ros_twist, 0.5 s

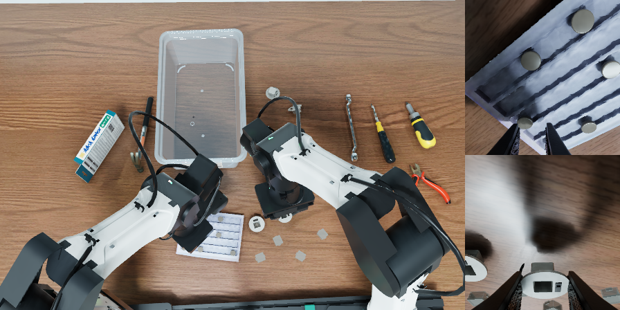R 219 -74 33, -24 -6 -97, 28 -96 -1, 32. L 181 125 32, -3 1 -100, -69 -73 1, 19. Camera 24 4 926, 34 3 -94, 0 -100 -3

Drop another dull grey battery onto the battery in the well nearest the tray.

right_twist: {linear: {x: -0.001, y: 0.001, z: 0.001}, angular: {x: 0.00, y: 0.00, z: 0.00}}
right_gripper: {position: 0.026}
left_twist: {linear: {x: 0.000, y: 0.000, z: 0.000}, angular: {x: 0.00, y: 0.00, z: 0.00}}
left_gripper: {position: 0.020}
